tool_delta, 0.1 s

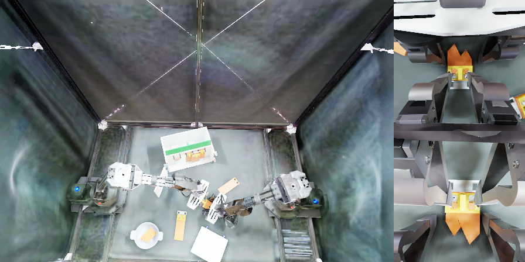R 77 1230 191, -38 90 21, 49 0 87, 59. L 53 1213 211, 22 97 -11, -51 2 -86, 21. Camera 1242, 1 89 46, 100 -2 0

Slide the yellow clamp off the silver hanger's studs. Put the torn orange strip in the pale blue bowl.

R498502501500499500466 L500500500500500500479
